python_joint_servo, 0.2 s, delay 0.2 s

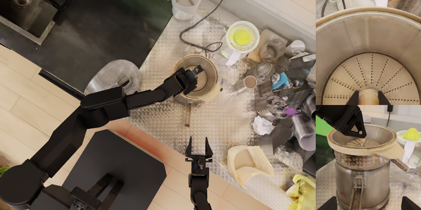R joints -32 67 65 -117 -64 -20 -9, 432 -237 271, 87 48 -13, 48 -87 0, 59. L joints 62 5 -57 52 44 20 -52, 656 -89 238, 63 -30 -72, -43 -91 1, 17. Camera 386 -72 1392, 7 4 -100, 52 -86 0
right.servo_j([-0.563, 1.177, 1.126, -2.044, -1.116, -0.342, -0.163])
right.gripper.move(0.059)
left.servo_j([1.073, 0.082, -0.996, 0.902, 0.772, 0.353, -0.915])
left.gripper.move(0.017)

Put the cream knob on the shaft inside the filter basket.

right.gripper.move(0.060)
left.servo_j([1.069, 0.088, -0.999, 0.883, 0.773, 0.344, -0.901])
left.gripper.move(0.012)
